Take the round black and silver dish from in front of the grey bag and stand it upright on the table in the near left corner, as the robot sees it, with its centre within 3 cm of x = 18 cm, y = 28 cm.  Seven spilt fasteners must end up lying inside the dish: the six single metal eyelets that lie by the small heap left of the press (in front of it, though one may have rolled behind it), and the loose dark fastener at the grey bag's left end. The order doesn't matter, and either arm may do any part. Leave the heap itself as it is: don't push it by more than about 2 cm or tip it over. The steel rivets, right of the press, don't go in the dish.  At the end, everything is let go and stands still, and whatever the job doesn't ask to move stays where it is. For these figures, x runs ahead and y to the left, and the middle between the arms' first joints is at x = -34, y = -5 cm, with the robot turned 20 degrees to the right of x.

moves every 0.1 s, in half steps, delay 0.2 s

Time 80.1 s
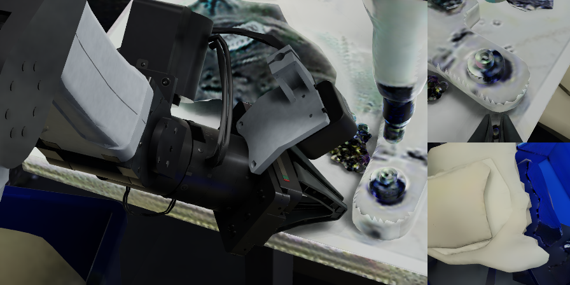C545 R593610289532588535573500432099 L519682412581557518521501402008

L507484509507502495500
L504496500
hold
L498504496
L498504496
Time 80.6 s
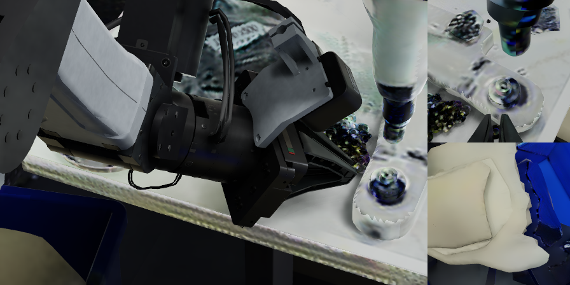C545 R593610289532588535573500432099 L521676415583552521520508402008

L497506494
L499506494
L497506494
L498504496
hold
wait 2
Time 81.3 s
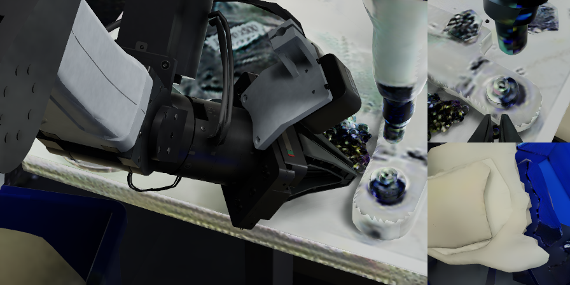C545 R593610289532588535573500432099 L520677415583552521520508402008

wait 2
L473502513
L449500526
L428498537496496504500
L417496548497494508500
L422498541493496511500
L424504535489496513500
L421512531487494514500
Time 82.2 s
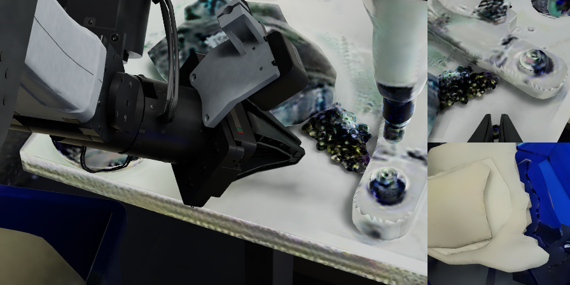C545 R593610289532588535573500432099 L509675421581554525524508403008

L417520530484492516500
L439528515483496512500
L440536517482494514500
L434542520480492516500
L428540524482492516500
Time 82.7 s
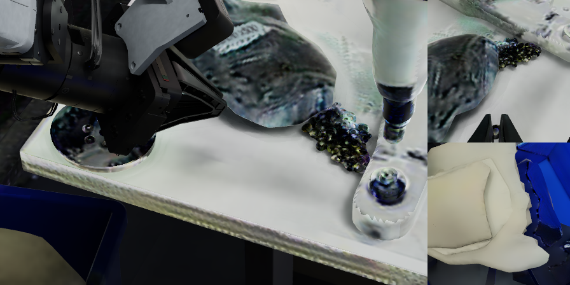C545 R593610289532588535573500432099 L495672430576559528529509405008

L423540527484490516500
L430542520484492514500
L441544515483494512500
L451546512483496510500
L459546509485496510500
